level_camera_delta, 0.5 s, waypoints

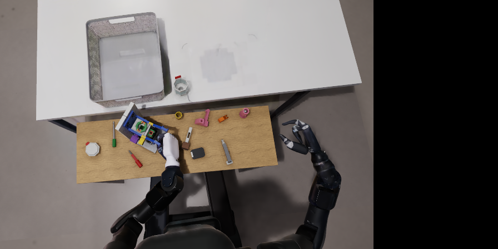R 312 876 181, -94 -31 14, 25 -34 91, 30, tips -55 88 160, -59 138 172, -48 91 112, -66 101 104, -85 106 97. L -118 1102 186, -70 58 41, 50 -1 87, 15, tips -5 98 162, -6 143 168, 13 109 112, 26 107 111, 47 108 113. Camera 1061, -1 97 22, 100 1 0

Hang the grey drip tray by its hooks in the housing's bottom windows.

R500500500500500500503t500501500i500499500m500500500 L500508498500499500485i500500500
